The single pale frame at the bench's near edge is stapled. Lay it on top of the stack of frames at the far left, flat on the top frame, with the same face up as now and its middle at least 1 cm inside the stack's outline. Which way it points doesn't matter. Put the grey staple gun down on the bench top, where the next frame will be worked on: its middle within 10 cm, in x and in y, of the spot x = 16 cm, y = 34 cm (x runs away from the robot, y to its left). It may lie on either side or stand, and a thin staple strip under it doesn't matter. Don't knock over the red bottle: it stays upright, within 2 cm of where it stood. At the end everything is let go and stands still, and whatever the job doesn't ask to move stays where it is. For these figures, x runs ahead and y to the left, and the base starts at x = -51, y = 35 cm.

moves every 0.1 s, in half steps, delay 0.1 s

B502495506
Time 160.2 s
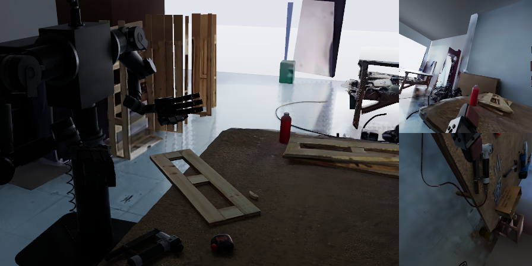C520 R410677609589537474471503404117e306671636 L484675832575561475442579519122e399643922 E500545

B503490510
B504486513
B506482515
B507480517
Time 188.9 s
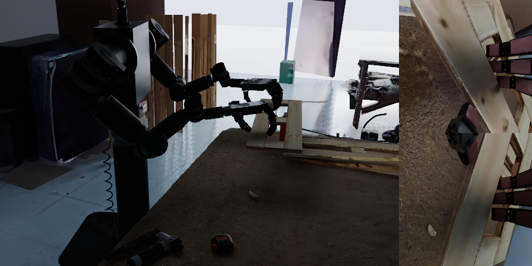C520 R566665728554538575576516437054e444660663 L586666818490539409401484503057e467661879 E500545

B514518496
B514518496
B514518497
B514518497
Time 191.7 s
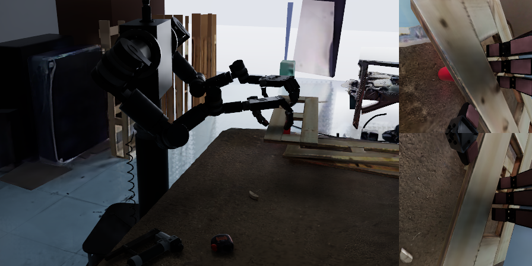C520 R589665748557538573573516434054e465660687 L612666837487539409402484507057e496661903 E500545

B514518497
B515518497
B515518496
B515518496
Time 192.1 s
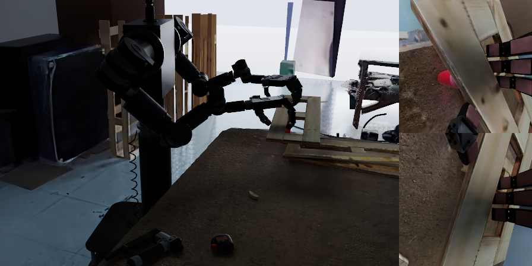C520 R593665751558538572573516433054e468660691 L616666839486539409402484508057e500661906 E500545

B514518496
B514518496
B514518496
B514518497
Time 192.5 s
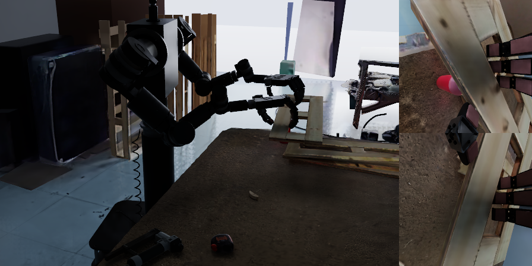C520 R596665753558538572572516433054e471660694 L620666842486539409402484508057e505661909 E500545

B514518497
B514518497
B514518496
B514518496
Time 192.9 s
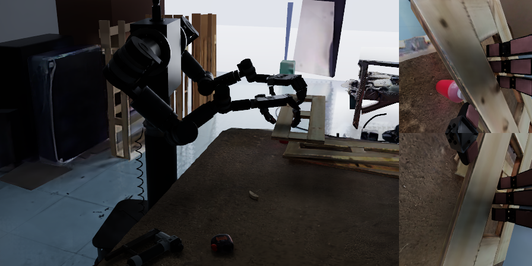C520 R600665756558538572572516433054e475660697 L624666845485539409402484509057e509661912 E500545

B514518496
B514518496
B514518497
B514518497
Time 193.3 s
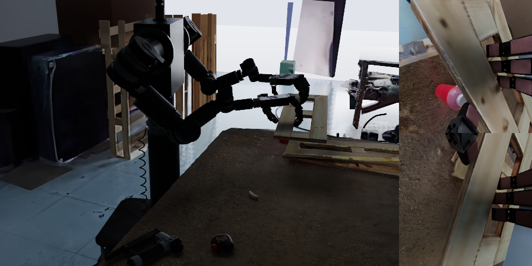C520 R603665759559538571572516432054e478660701 L628666847485539409402484509057e513661916 E500545

B514518497
B514518496
B514518496
B514518496
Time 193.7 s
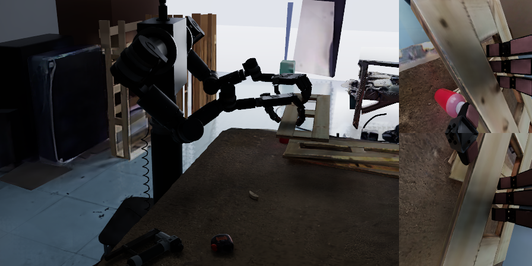C520 R607665761559538571571516432054e481660704 L632666850484539409402484510057e517661919 E500545

B514518496
B514518497
B514518497
B514518497
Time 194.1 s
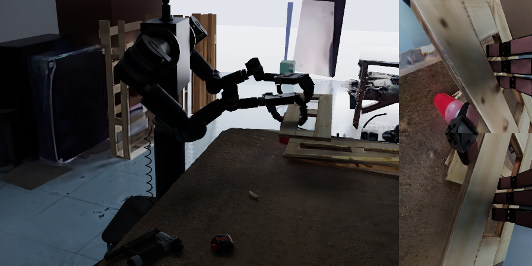C520 R610665764559538571571516431054e484660707 L636666852484539409402484510057e522661922 E500545

B514518497
B514518496
B514518496
B514518496
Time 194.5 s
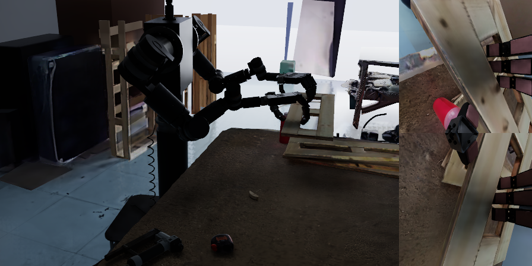C520 R613665767560538570571516431054e487660711 L639666855483539410402484511057e526661925 E500545

B514518496
B514518496
B514518496
B514519497
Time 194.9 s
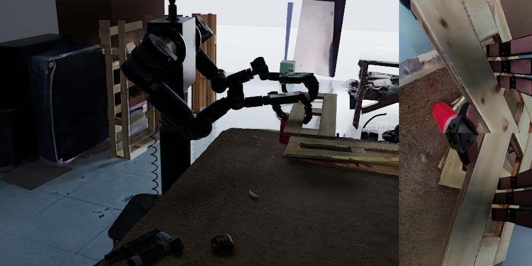C520 R617665769560538570570516431054e490660714 L643666857483539410402484511057e530661928 E500545

B514519497
B514519497
B514518496
B511514497
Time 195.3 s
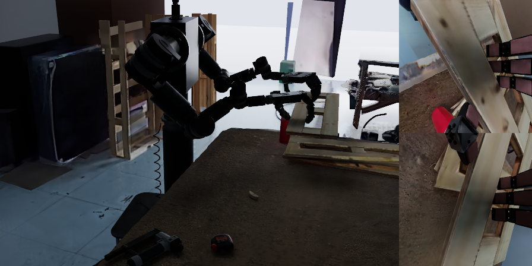C520 R620665772561538570570516430054e493660717 L647666860483539410402484512057e535661931 E500545

B508510498
B506506499
B504503499
hold
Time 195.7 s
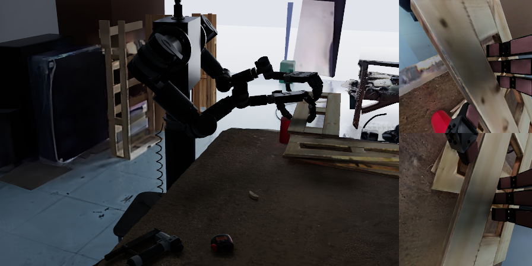C520 R623665774561538570570516430054e495660720 L650666861482539410402484512057e537661933 E500545

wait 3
R500512500 L500512500
R500524500 L502524500
R498528500 L500528500
R498520500 L500520500
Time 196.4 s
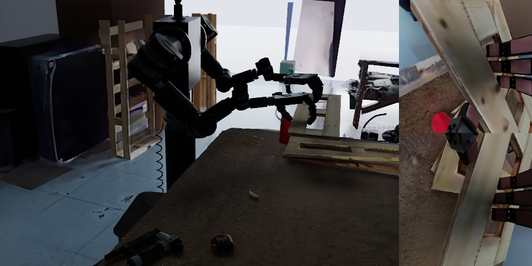C520 R623668774561538570570516430054e495660720 L650669861482539410402484512057e537661933 E500545

R500520500 L500520500
R500526500 L500524500
R498528500 L500528500
R498528498 L500528500
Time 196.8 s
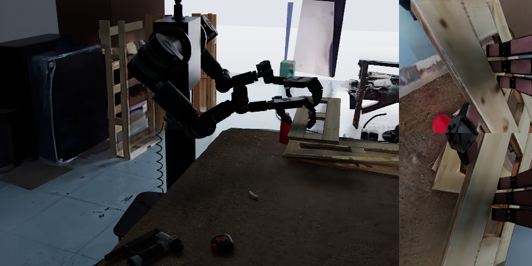C520 R623673774561538570570516430054e494661720 L650674861482539410402484512057e536662933 E500545

R500530498 L500528500500502500500
R500530500 L500528500
R500524500 L500522500
R500522500 L500522500
